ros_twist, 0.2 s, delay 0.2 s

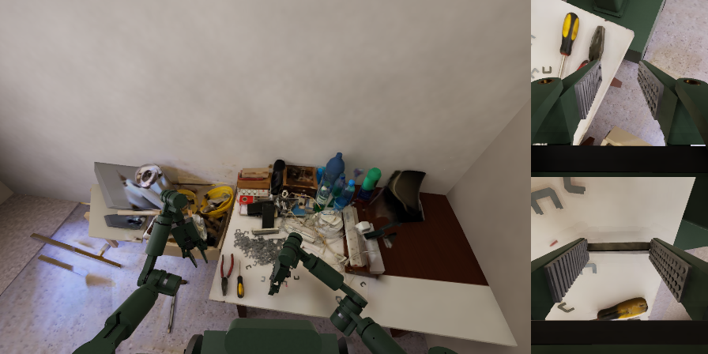R 368 -21 36, -16 22 -96, -98 9 18, 63. L 427 298 141, -35 -29 -89, -36 92 -16, 38. Camera -40 20 1185, 69 0 -72, 2 -100 2

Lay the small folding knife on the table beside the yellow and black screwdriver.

right_twist: {linear: {x: 0.021, y: 0.145, z: 0.003}, angular: {x: -0.07, y: -0.31, z: 0.32}}
right_gripper: {position: 0.058}
left_twist: {linear: {x: 0.000, y: 0.000, z: 0.000}, angular: {x: 0.00, y: 0.00, z: 0.00}}
left_gripper: {position: 0.040}
